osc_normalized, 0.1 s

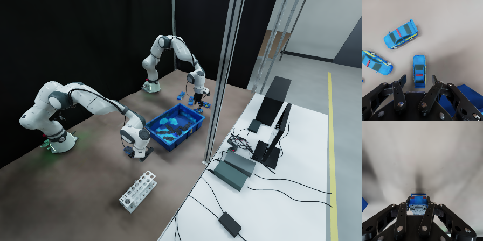R 524 -268 36, -47 0 -89, 1 -100 0, 49. L 629 465 81, -1 1 -100, 87 -49 -1, 78. Camera 1220 -664 1020, -43 61 -67, 82 58 0

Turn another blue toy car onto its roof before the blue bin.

[0.000, 0.000, 0.000, 0.000, 0.000, 0.000, -0.50, 0.000, 0.000, 0.000, 0.000, 0.000, 0.000, -0.77]
